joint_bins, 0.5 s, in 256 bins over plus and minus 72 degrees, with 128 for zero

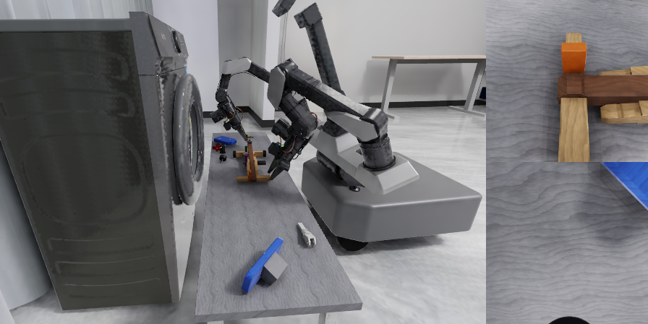R joints -1 128 -77 45 7 3, 262 -325 362, -48 11 -87, -14 -99 -5, 33. L joints -52 137 -20 -75 30 -33, 220 95 333, 50 -18 -84, -9 -98 16, 37. Camera 451 1023 770, -12 -92 -37, -99 13 -1

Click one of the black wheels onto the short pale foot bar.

165 122 139 124 111 97 0 129 109 113 180 118 187 91
